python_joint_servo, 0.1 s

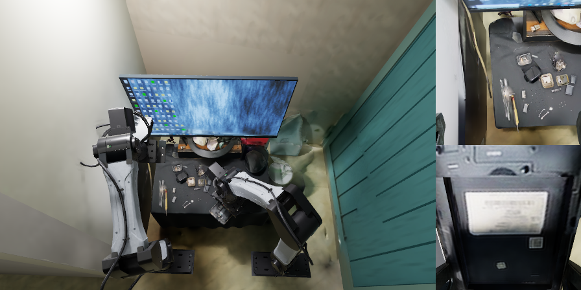R joints 43 99 59 -51 0 83, 207 -17 40, -1 -1 -100, -64 -77 1, 78. L joints 14 77 99 -83 7 12, 282 257 322, 49 0 -87, 0 -100 0, 98. Camera -97 37 982, 53 -1 -85, 2 -100 2
right.servo_j([0.753, 1.724, 1.028, -0.889, 0.001, 1.449])
right.gripper.move(0.078)
left.servo_j([0.239, 1.350, 1.720, -1.443, 0.119, 0.210])
left.gripper.move(0.098)

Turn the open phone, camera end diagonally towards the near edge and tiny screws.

right.servo_j([0.736, 1.735, 1.014, -0.864, -0.004, 1.807])
right.gripper.move(0.066)
